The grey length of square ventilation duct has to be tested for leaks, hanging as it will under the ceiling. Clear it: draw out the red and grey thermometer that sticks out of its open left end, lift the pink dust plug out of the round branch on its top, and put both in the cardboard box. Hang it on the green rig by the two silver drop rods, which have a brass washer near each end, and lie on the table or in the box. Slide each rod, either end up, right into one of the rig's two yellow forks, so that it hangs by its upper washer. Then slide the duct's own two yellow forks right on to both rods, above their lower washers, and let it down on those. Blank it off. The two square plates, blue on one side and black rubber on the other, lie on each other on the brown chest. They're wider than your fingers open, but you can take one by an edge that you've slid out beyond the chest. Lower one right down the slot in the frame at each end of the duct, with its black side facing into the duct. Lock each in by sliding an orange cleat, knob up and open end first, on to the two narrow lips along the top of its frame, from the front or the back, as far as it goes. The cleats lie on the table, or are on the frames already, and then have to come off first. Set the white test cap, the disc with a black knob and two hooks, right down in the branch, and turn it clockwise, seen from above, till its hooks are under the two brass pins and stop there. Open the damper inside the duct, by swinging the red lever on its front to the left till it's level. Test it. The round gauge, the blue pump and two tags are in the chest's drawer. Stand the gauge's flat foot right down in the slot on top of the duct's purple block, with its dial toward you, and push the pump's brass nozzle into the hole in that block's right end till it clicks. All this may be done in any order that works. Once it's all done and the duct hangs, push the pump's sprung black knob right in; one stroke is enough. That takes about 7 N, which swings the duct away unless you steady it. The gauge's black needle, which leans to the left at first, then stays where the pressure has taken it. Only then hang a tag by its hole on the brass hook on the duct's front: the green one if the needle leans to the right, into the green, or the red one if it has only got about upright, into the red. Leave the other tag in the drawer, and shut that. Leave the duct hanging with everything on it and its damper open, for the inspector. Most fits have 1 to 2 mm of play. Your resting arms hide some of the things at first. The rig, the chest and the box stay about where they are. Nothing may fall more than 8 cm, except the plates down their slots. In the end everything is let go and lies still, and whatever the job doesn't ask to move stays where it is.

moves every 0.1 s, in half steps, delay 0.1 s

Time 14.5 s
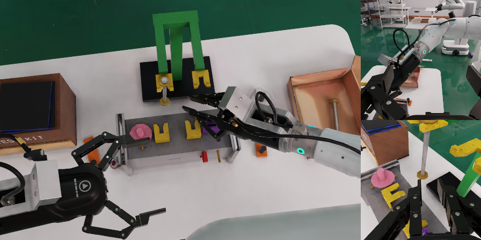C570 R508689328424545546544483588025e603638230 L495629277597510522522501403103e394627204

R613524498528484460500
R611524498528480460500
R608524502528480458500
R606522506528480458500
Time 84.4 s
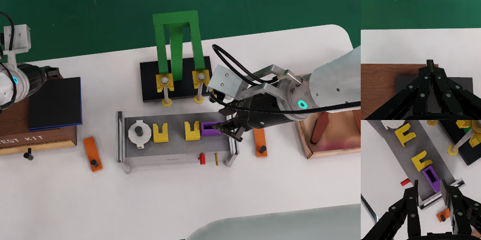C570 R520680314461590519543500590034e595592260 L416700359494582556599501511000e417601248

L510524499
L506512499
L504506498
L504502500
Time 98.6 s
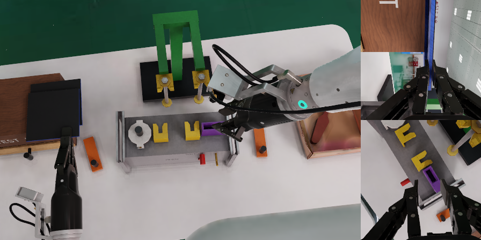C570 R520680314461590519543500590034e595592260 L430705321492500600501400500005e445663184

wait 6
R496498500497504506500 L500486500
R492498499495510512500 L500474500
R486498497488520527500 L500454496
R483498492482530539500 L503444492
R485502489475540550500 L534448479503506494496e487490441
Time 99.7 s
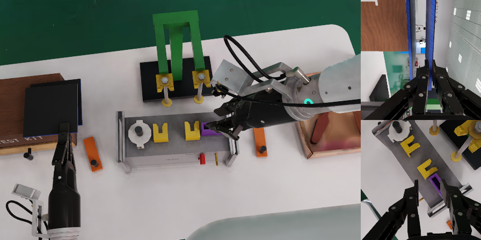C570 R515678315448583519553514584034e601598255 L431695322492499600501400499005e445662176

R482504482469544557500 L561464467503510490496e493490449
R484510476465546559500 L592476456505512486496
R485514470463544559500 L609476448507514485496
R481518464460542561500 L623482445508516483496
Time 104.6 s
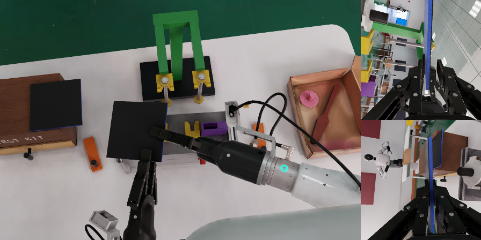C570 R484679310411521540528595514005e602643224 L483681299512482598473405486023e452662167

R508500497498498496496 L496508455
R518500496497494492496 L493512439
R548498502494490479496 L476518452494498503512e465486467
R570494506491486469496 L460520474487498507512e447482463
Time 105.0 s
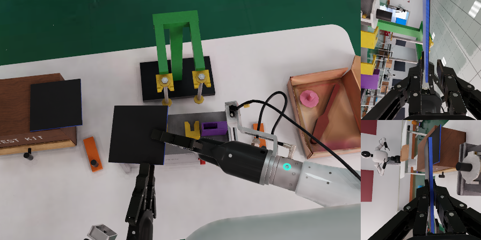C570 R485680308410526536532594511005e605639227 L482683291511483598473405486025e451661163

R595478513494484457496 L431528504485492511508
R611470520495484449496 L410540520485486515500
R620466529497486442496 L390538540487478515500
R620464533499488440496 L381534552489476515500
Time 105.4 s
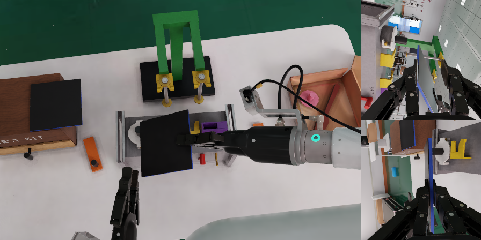C570 R506682305423561518562578505005e612613242 L465691294502495600484401495036e444658159

R595440541505492440496 L401542553487478515500e492508527
R582444546506496438496 L400540557489478515500
R566446552512496435496 L410534560491482513500
R557452557516500435496 L412532558491482513500
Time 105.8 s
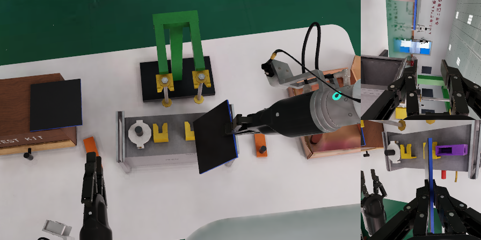C570 R526676311457589516590543504005e603588255 L445700305488504599495400503036e443660165

R533474553515496441496 L435524554493486509500
R518498546513498445496 L451516550495490506500
R497530530508498459496 L472508540498494504500
R480548518505494472496 L485500529
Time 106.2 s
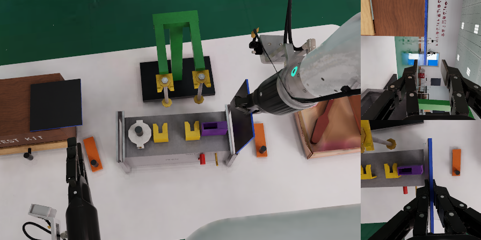C570 R533675320490597524599509505005e585575263 L435704314480507598499400507036e444662172

R483548507501498486496e447504511 L497500516e482500520
R486536499e476502504 L495500506e479498514
R492514501 L492496501
R496504504 L494494501
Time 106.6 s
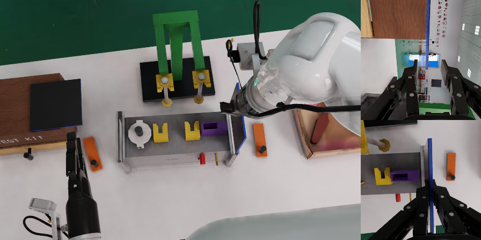C570 R531683321499597525600500506005e574575266 L434705316479507598499400507036e443662176

L498498500
hold
hold
R502504502
R502508502
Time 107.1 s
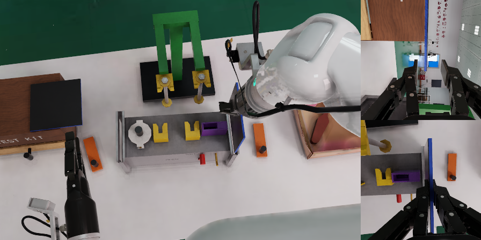C570 R531683321499597525600500506005e574576266 L434705316479507598500400507036e443662176

R502512502
R504514502
R502514502
R502514500
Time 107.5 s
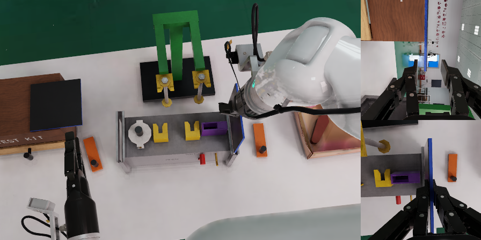C570 R531686322499597525600500506005e574577266 L433705316479507598500400507036e442662176

R502514500
R502516500
R500516500
R500514500
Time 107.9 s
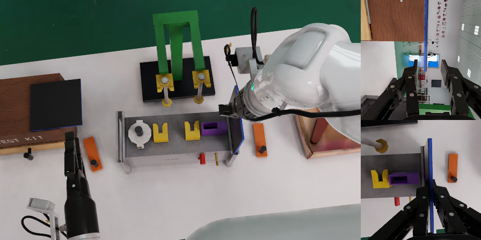C570 R531688322499597525600499506005e574578266 L433705316479507598500400507036e442662176

R500508500
hold
hold
hold
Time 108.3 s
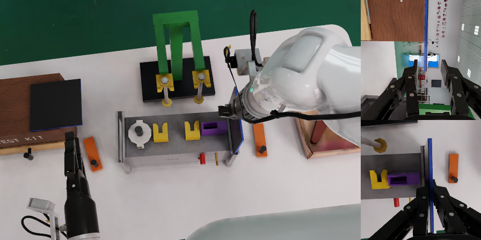C570 R531689322499597525600499506005e574580267 L433705316479507598500400507036e442662176

R500510500
R500518500
R500528500
R502532500
R500544500
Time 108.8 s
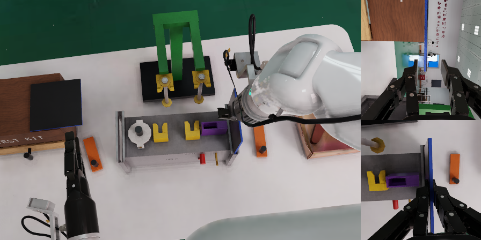C570 R531694322499597525600500506005e574583267 L433705316479507598500400507036e442662176

R500552500
R500558498
R500560496
R500546496
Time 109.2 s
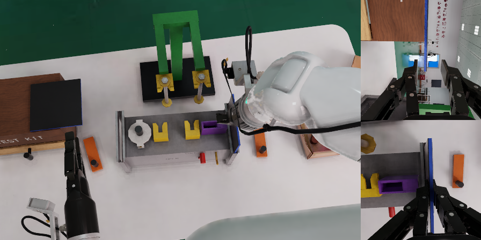C570 R531705322499597525600500506005e573588267 L433705316479507598500400507036e442662176

R500532496
R498516496
R498506498
hold
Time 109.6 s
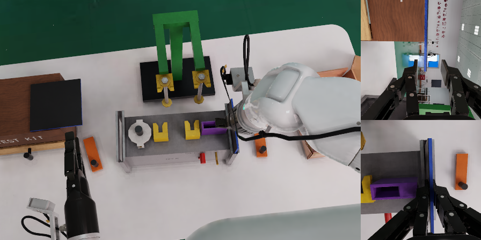C570 R531708322499597525600500506005e573591267 L433705316479507598500400507036e442662176

Re502510498
Re504510498
R500502496
hold
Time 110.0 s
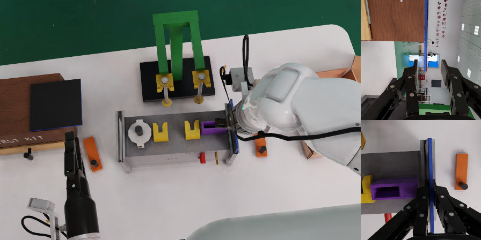C570 R531709322499597525600500506005e573592267 L433705316479507598500400507036e442662176

hold
R500500498500498500518
R500500500500498500518
R502500500500500500514
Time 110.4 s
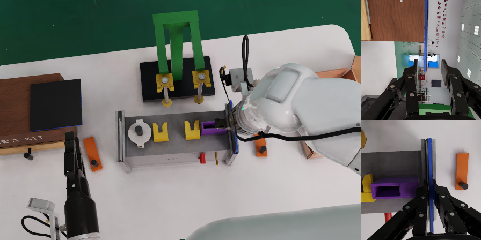C570 R531709322499597525600500507013e573593267 L433705316479507598500400507036e442662176

hold
hold
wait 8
L497500512
L494502522
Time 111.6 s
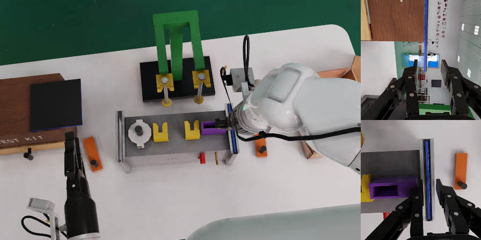C570 R532709322499597525600499507021e573593267 L433705317479507598500400507036e442662177

L493504535
L492504545
L494500548
L494500544e490498547
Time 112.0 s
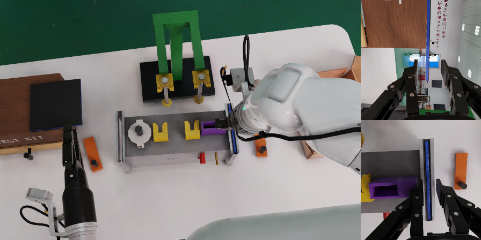C570 R532709322499597525600499507021e573593267 L431705324479507598500400507036e442662184

L497502536e488496541
L491494529
L494494518
L499498506
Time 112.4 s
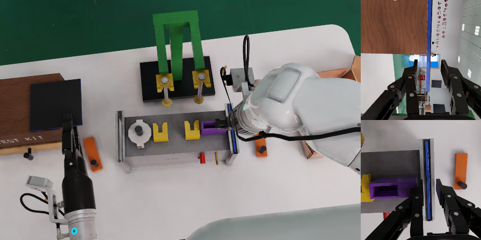C570 R532709322499597525600499507021e573593267 L430706330479507598500400507036e441662190

L502500500500500498464
L502500500500500498464
L502502500500500498477
L502504500500502500495
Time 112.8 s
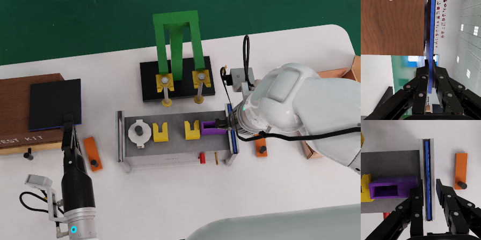C570 R532709322499597525600499507021e573593267 L430705330479506598500400506005e441662190

L502508498
L502506498
L502506500
L502506500
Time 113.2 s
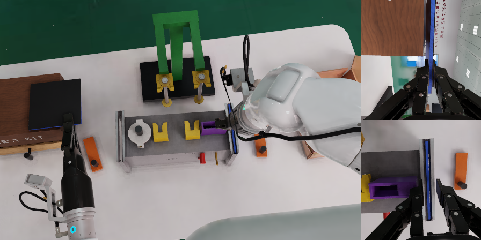C570 R532709322499597525600499507021e573593267 L430705330480506598500400506005e441662190

L502504498
L502504498
L502504498
L500504498
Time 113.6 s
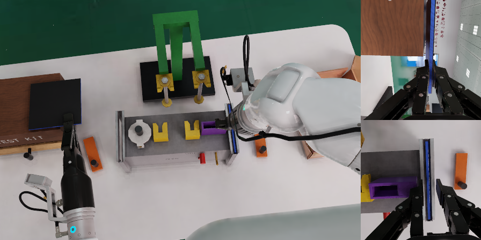C570 R532709322499597525600499507021e573593267 L430705330480506598500400506005e441662190

L500504498
hold
hold
R498488502 L502490498
R498474502 L502478498
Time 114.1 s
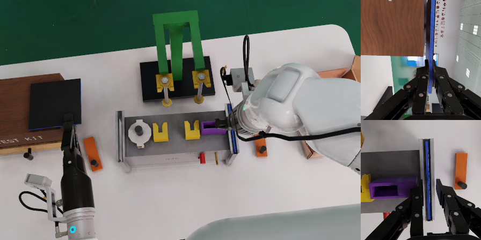C570 R531708322499597525600500507021e574591267 L430705330480507598500400507005e440662189

R500446500 L500452500
R504428502 L494428501500502500496
R514442503502486500517 L493430505498520504496
R524464500502470498517 L493452507493538507496e353438487
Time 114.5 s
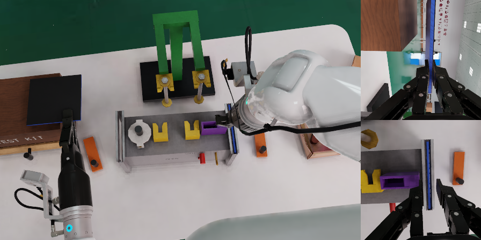C570 R531699321498597525600500509024e575587267 L433697330484509598500400509005e434659184

R545496492500454496511 L483468509486552519496e309394521
R551514491501442494500 L481464514484560527496
R560534485499438492500 L477456514483556535496
R558544483497434492500 L474448518484552539496
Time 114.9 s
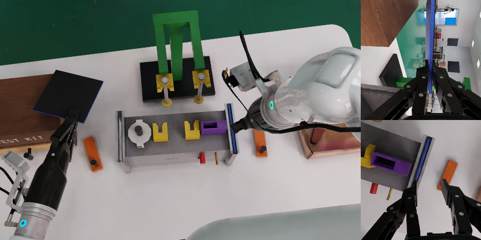C570 R538699319492597523588496548037e585587264 L437697329521523595511403522005e403640188

R558548483497436492500 L480438518487544537496
R558550483499438494500 L486432523489540535496
R554552481500436496500e538544479 L496424526491534531496
R556556481500436496500 L510424523491534531496
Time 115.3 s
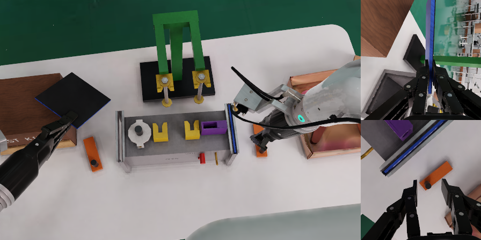C570 R548708316487598518551491586037e593592261 L436697327541546579537413532005e388611204

R556562479499440494500 L522424518489536533496
R548562480500444496500 L533424513485540537496
R529558489500458498500 L548418506482542543496e551334599
R525558490500472498500 L552416503482544547496e583326604
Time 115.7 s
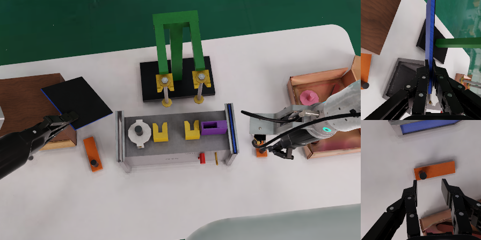C570 R559720313483598512504489599037e597601258 L439692324544569558563431535005e393583222

R507546493500484500500 L563418492479546552496
R497534494 L574430481477546554496
R494516497 L582446463477544554496
R494506499 L577464451475540554496
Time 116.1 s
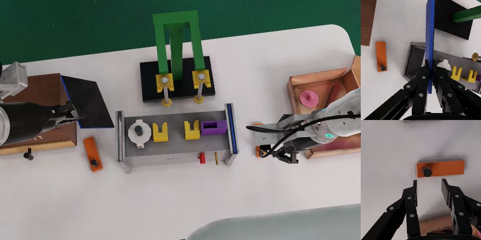C570 R560727312483598511497489599037e596605257 L449680319527590534590464525005e417556240

L567478450478534546496e651450542
L556488455480530540496e622482529
L540508457483524531496
L536524459484518525496
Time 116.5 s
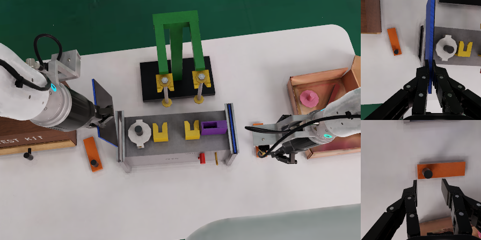C570 R560727312482598511497489599037e595606257 L459677313507598520599490512005e441547247

L517532467489512515496
L502532478493506507496
L495518486496502504496
L499506488
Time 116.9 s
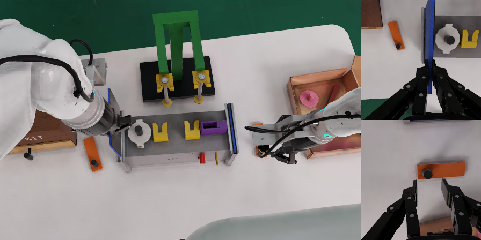C570 R560727312482598511497489599037e595606257 L463682309500599514600499506005e444554252

L495500490
L495500490
L495500490
L497498492
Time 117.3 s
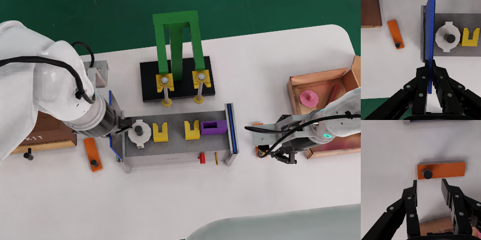C570 R560727312482598511497489599037e595606257 L463683309500599514600500506005e444554252

L499498494
hold
hold
hold
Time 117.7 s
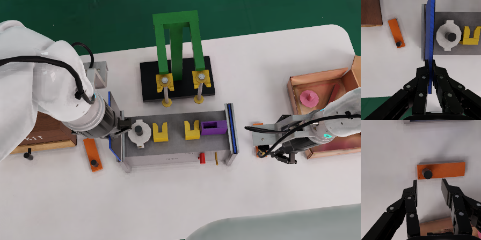C570 R560727312482598511497489599037e595606257 L462683308499599513600500506005e444554252

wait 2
L498504502
L498508504
L500512504
L500514504
L502516504e485524507
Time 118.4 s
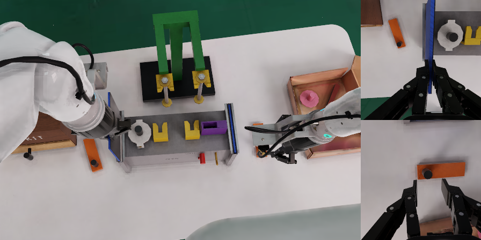C570 R560727312482598511497489599037e595606257 L462684308499599513600500505005e444556253

L502516502e483526509
L496516500496500500496
L498514500492500501496
L500514504
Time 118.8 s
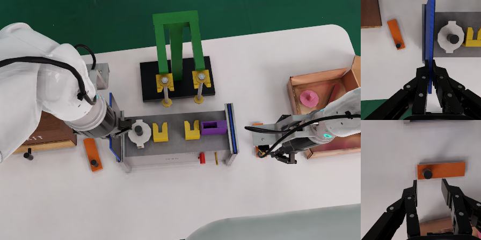C570 R560727312482598511497489599037e595606257 L462686309499599512600500505005e442560254

L500516498e497528510
L500510500e490518505
L498506498
hold
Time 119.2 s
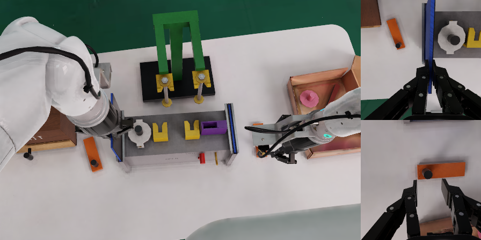C570 R560727312482598511497489599037e595606257 L462688310498599510600501505005e443564256

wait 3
L500512500
L500522502
L498532500
L498536500
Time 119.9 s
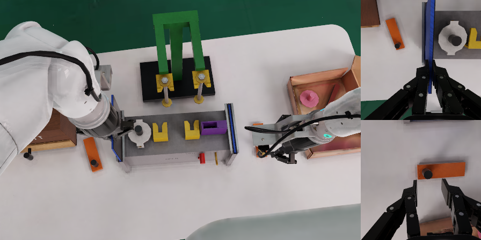C570 R560727312482598511497489599037e595606257 L462692310498599510600501505005e442567256

L498548500e485544509
L498560500e485554509
L498568496
L498568496
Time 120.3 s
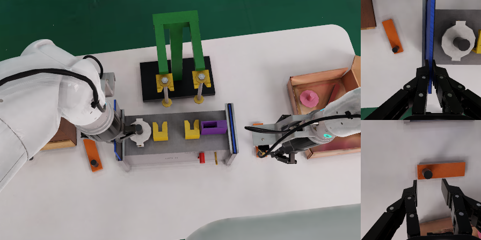C570 R560727312482598511497489599037e595606257 L462700310498599511600501505005e441573258

L498550498
L498536496
L500518498
L500508498e492512499
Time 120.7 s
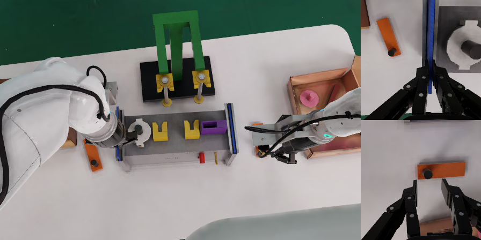C570 R560727312482598511497489599037e595606257 L462709310499599510600501505005e441580259

Le492508499
hold
hold
hold
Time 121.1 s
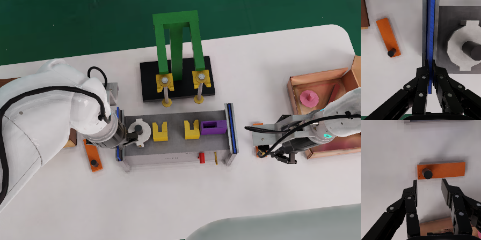C570 R560727312482598511497489599037e595606257 L462710310498599510600501505005e441581259

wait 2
L498500500500500498518
L500500500500500498518
L500500500500500500514
hold
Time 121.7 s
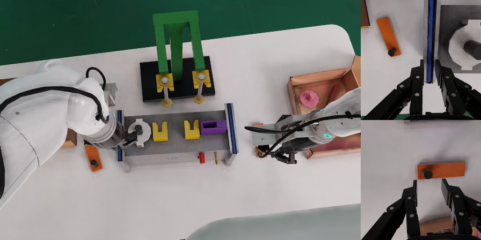C570 R560727312482598511497489599037e595606257 L462710310499599510600501505021e440581259

hold
hold
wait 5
R498510500
R498522502500498500500
